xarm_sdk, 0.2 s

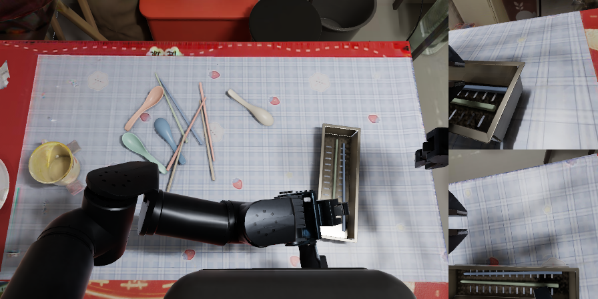R 354 -391 179, 0 0 -100, 14 99 0, 15. L 269 -240 65, 19 -69 -69, 3 71 -70, 16. Camera 156 33 908, 29 0 -96, 1 -100 0
right.set_servo_cartesian([354.1, -391.1, 179.2, -179.8, -0.2, 171.7])
right.set_gripper_position(120)
left.set_servo_cartesian([268.8, -239.6, 64.9, -134.7, 9.2, -173.5])
left.set_gripper_position(124)

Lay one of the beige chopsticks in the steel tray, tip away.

right.set_servo_cartesian([354.1, -391.1, 179.2, -179.8, -0.1, 171.6])
right.set_gripper_position(127)
left.set_servo_cartesian([269.6, -208.9, 90.7, -132.9, 6.3, -167.0])
left.set_gripper_position(195)
